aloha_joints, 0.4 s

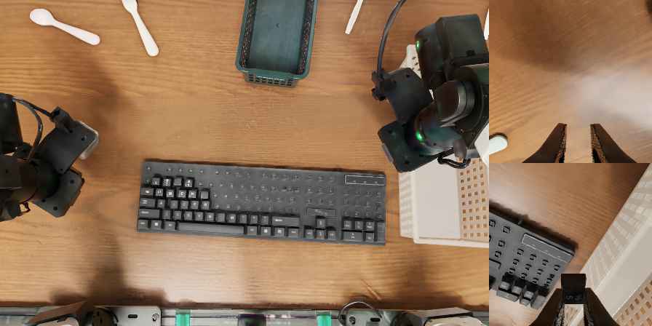R joints 7 89 69 -67 0 -19, 281 -219 140, 5 0 -100, 44 -90 2, 14. L joints 12 76 47 -50 2 44, 235 300 93, 17 1 -99, -51 -86 -9, 18. Camera 133 3 719, 21 2 -98, 1 -100 -2
[0.210, 1.331, 0.814, -0.872, 0.043, 0.774, 0.20, 0.129, 1.561, 1.212, -1.162, 0.003, -0.334, 0.15]

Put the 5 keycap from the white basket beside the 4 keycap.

[0.469, 1.415, 0.883, -0.881, 0.086, 0.496, 0.19, 0.563, 1.704, 1.296, -1.088, 0.041, -0.277, 0.08]
